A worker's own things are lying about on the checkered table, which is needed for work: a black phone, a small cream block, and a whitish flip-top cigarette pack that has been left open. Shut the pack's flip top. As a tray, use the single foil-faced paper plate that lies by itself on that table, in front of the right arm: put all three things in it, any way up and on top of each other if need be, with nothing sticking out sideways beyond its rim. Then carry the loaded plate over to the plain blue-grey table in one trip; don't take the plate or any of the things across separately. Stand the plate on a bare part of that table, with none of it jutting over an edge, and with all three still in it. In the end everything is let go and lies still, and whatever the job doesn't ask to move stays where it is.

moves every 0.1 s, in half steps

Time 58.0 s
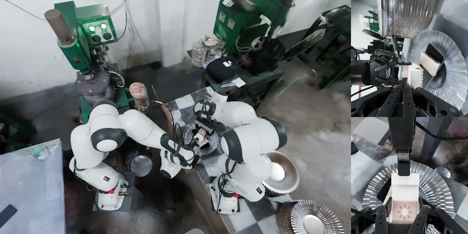C560 R550789379476591467419500559055e573646314 L543779370555541573476591466000e439654331

R499498506 L491510494497500505500
R499498506 L491510494497500505500
R501498504 L493508495
L495506495
L495504495
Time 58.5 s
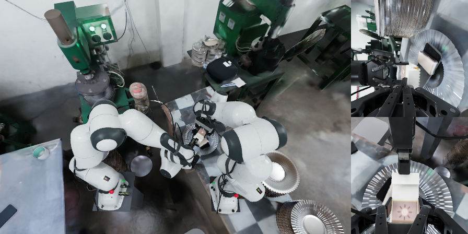C560 R550789380476591467419500559055e573646314 L542780370554544572474590465000e438654331

L496502497
L496502497
hold
hold
hold
hold
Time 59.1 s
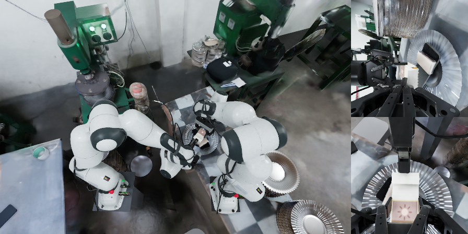C560 R550789380476591467420500559055e573646314 L542780369554544572473590465000e438654331

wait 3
L504492503
L505486503
L505484503
L509480508
L510474510
L510474510
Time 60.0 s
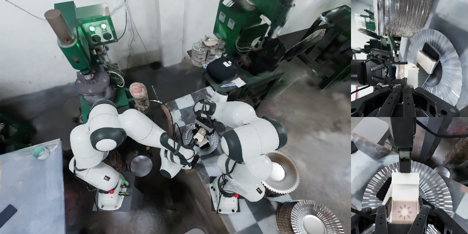C560 R550789380476591467419500559055e574646314 L541780370553544572474590464000e438654331

L514476513
L516476513
L516480511
L516486513
L517490516
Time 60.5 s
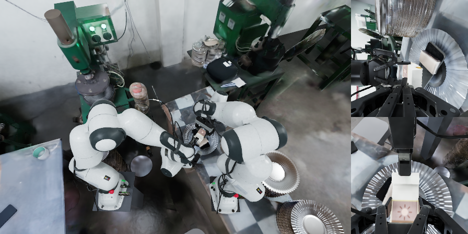C560 R550789380476591467419500559055e574646314 L542779371553544572474590465000e437654331

L516498513
L516506513
L514508511
L515512507
L516516503
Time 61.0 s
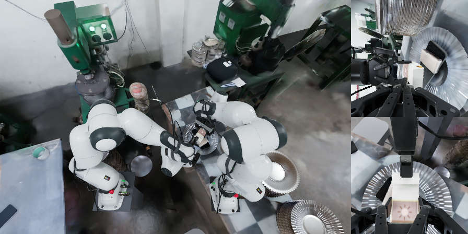C560 R550789380475591467419500559055e574646314 L542778372553544573474590465000e437654332

L514520501
L513522498
L513522498
L511522496
L511520494
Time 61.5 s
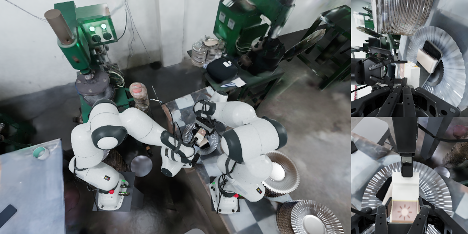C560 R550789380475591467419500559055e574646314 L541781372552545572474589463000e438655333

L511520494
L513516495
L513512496
L513510496
L515508499502504498500
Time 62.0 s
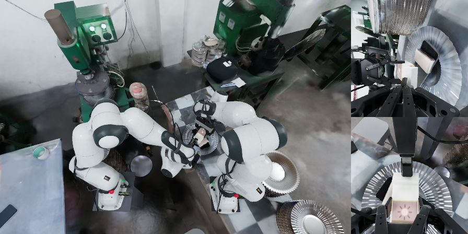C560 R550789380475591467419500559055e574646314 L541783371552546572473589463000e439656334

L515506499503504496500
L515506499503504496500
L515506499
L513506498
L510502500
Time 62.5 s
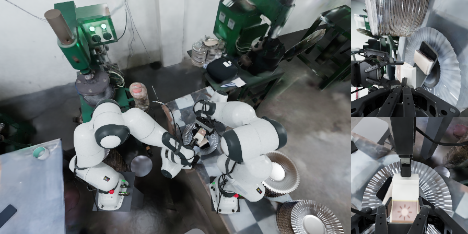C560 R550789380476591468419500559055e573646314 L542784371553544572473590465000e440657335

L508498502
L505496503
L504496503
L502496502
hold
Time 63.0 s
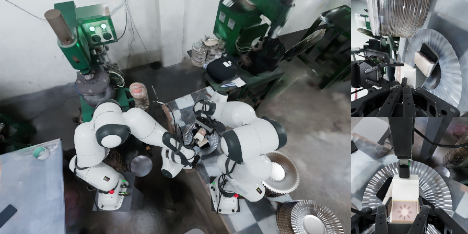C560 R550789380476591468419500559055e573646314 L543784371554544572474590465000e441657336

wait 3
L498504500
L498508500
L498514500
L496520499
L496518499
L496520499
L498522500
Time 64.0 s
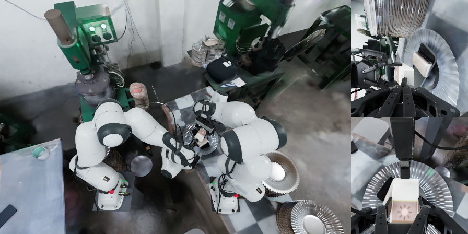C560 R550789380476591467419500559055e573646314 L543786371554544572474590465000e442658337

L500522502
L500524502
L501522504
L503520505
L503518507
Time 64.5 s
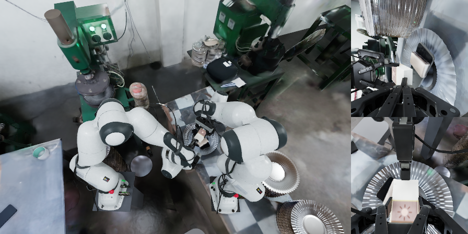C560 R550789380476591467419500559055e573646314 L543788371554544572474590465000e443660338

L504514509
L505510507
L505508507
L503506507
L503506505
L503506505
L503506505
L503506505
L503504505
L503504505
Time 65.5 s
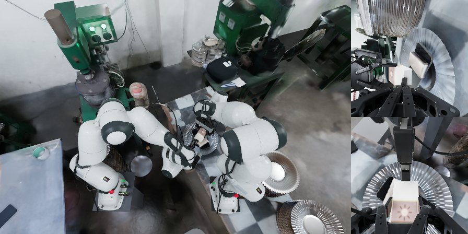C560 R550789380476591468419500559055e573646314 L543789371554544572474590464000e443661339

L503504505
L503502505
R494498509495510503490 L485502481
R492498519493518507490 L466500456
R491496527490524510490 L455500442
R489496536487528514490 L438498422
R489498547486532518490 L423494415
R491500547486532520490 L420486421
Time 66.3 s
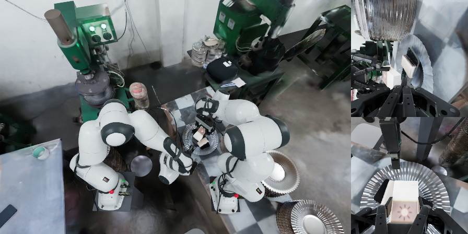C560 R549788383469589467427500568055e578646318 L539792361555545570474589463000e444661338

R492508551484536521490 L416492428505498503522
R494514552484536521490 L419498437506498501522
R497516544487530516490 L429498457506496501521
R500528539489524514490 L445512479505496503509
R503538535492520509490 L462520496505494503500
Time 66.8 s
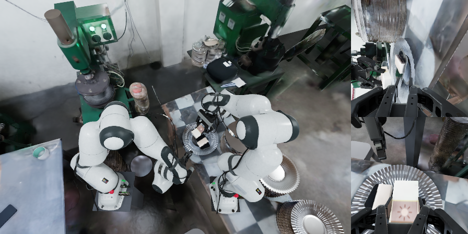C560 R546789387454582466440499580055e590648326 L532794351556544570474590464022e446660335

R506544532493518505490 L470528506504494503500
R509540528495514503490 L475530505502494502500
R507540526498508502490 L481532502
R508540522 L491526502
R508540520 L497522504
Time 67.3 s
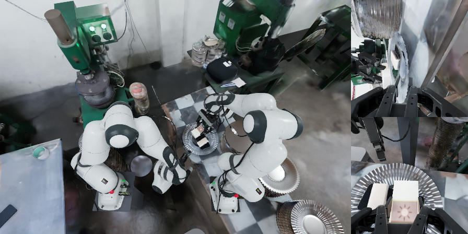C560 R546793389449580467444499583055e597651331 L530799353554544572474590465022e449663337

R508538520 L498518502
R508538520 L496512499
R508538520 L495506495
R509534518 L493502495
R509530518 L493498495
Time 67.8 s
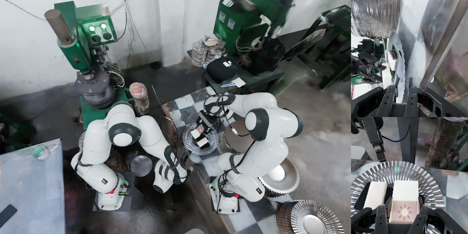C560 R546796389449580467444499583055e600653334 L531801354553544572474590464022e451665339

R509528518 L493498495
R509526518 L491496494
R509526518 L491498494
R509524518501502494515 L491498496
R511524518501504494515 L490498498
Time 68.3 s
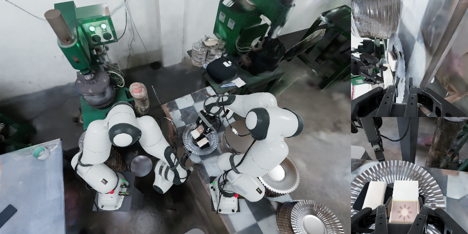C560 R546797389449580467444499583057e601654335 L531801354554544572474590464022e451665339

R511524518501504496515 L490498498
R511524518501502496512 L492498498
R507520514 L494496499
R502514509 L496496499
R499508506 L498494500
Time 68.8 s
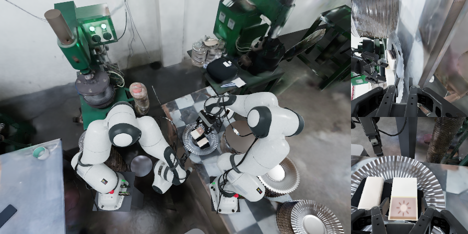C560 R547800391450580468445500584070e603656337 L530802353554544572474590465022e451665339

L500494500
L500494500
R502496498 L500494500
R503496496 L500494502
R503496496 L500494502
R505496497 L500496502
R505496497 L498496502
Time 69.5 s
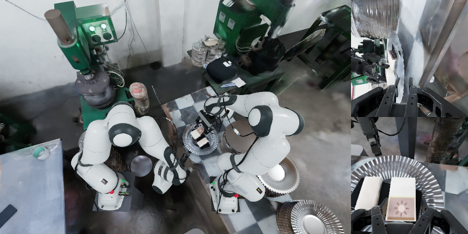C560 R547800391449580467445499584070e605657338 L530801353554544572474590465022e451665339

R505496497 L498496502
R505496497
R505496497
R505498495
R503498495
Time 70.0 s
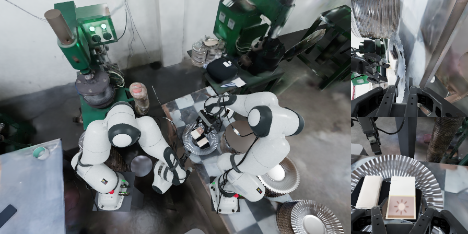C560 R547800392450581468445499584070e604656338 L530801353554543572474590465022e450665338

R502500492
R500500492
R500500492
R499500494
R499500496
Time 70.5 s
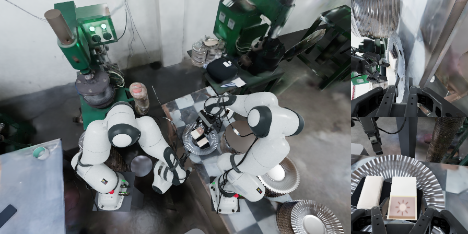C560 R547800391451581468445500583070e604656338 L530801353554544572474590465022e450665338

hold
hold
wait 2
R502468502500502498500 L505504505500500502508
R501438504 L508504510500500502508
R503412507503502496500 L512506513500500500508
